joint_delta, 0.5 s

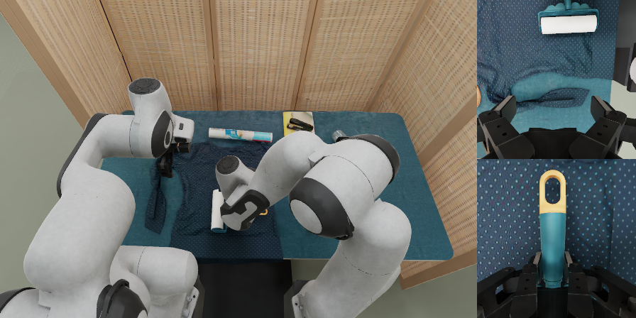R joints 36 11 7 -149 -15 155 100, 299 34 48, 0 -12 -99, -100 -5 1, 24. L joints 1 -41 -1 -154 -1 113 45, 331 250 316, 1 0 -100, -100 -1 -1, 85. Camera -149 13 1100, 54 3 -84, 6 -100 0

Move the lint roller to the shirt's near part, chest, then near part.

R524524502499487526539476
